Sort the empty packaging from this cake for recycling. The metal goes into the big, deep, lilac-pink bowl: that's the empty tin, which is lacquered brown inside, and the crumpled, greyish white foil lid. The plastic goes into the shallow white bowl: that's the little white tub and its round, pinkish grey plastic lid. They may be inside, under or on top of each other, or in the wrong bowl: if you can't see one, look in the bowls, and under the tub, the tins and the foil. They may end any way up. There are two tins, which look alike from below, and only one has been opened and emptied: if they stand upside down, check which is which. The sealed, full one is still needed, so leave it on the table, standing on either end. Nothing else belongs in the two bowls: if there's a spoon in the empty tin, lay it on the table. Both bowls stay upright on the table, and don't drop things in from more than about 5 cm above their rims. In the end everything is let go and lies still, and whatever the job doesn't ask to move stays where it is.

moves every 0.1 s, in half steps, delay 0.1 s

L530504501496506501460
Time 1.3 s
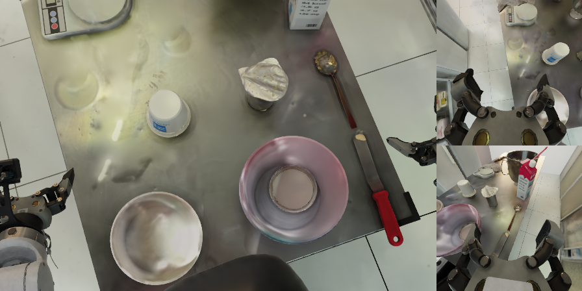C575 R595738327437527573576500565121e606760219 L425733297486558580598499518121e415746188

L561508502492512501460
L577506502491514503460e469470529
L550502502496510501460e459462516
L549504500493512505460
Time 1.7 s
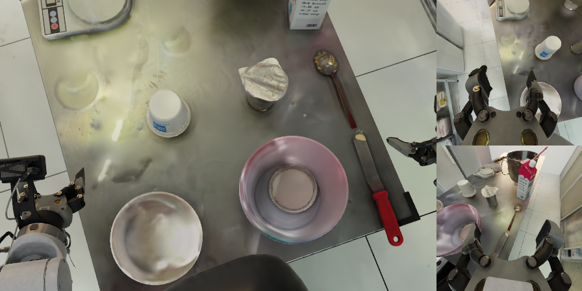C575 R595738327437527573576500565121e606760219 L437735297491562578599500511064e412743193

L563506500491512505460
L577506502491514503472e482472548
L552502502496510501485e475466530
L546502501493510503495
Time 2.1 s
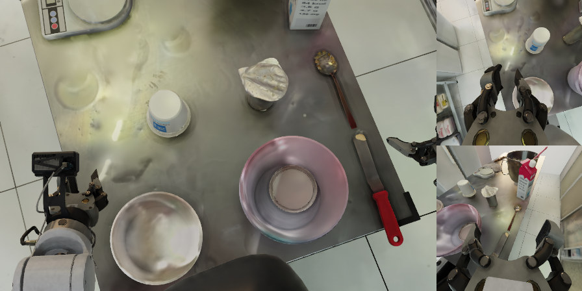C575 R595738327437527573576500565121e606760219 L448737297496566575600502504023e409738199

L562506502491512503500
L575506502491516503500
L546504501493510503500e478450539
L544506501493510503500e485454542
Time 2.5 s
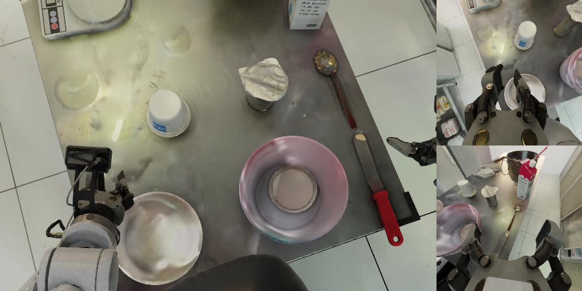C575 R595738327437527573576500565121e606760219 L461738297501570571600502496021e406731207

L556506503493512505500
L573506501491514505500
L550504502493510503500e501458547
L546504503493510503500
